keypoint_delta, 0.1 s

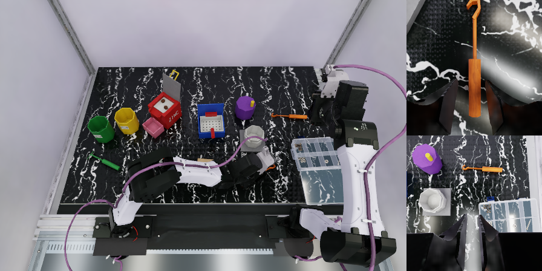R 340 664 471, 0 58 81, 100 0 0, 11. L 177 932 363, 62 70 36, 49 2 -87, 38. Camera 952, -1 86 51, 100 1 0

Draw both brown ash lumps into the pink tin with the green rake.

R500500500504500500495500500 L492464491502499499497498506
